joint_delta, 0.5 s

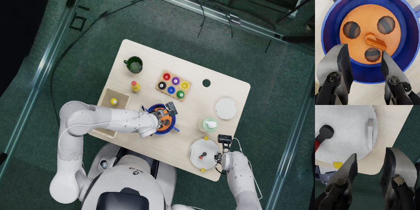R joints -118 52 76 -117 39 3 35, 297 -388 93, 0 0 -100, 23 -97 0, 29. L joints 156 80 -140 -106 -42 25 -24, 384 -14 128, 25 -24 -94, -70 -71 -1, 35. Camera 334 -13 1535, 8 3 -100, 34 -94 0

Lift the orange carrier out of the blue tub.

R500500500500500500500501 L538522449493292695624499
